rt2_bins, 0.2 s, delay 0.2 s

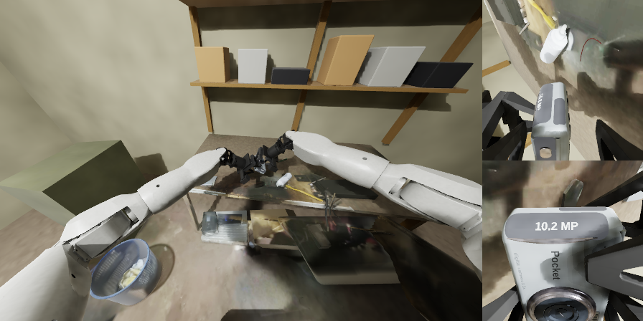R 745 -43 126, 23 57 -79, -13 82 55, 63. L 696 -18 120, 25 -80 -55, 14 59 -79, 60. Base. Camera 154 61 595, 79 0 -61, 0 -100 0

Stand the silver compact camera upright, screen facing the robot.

0 128 128 128 128 128 128 107 129 127 130 126 127 129 111 128 128 128
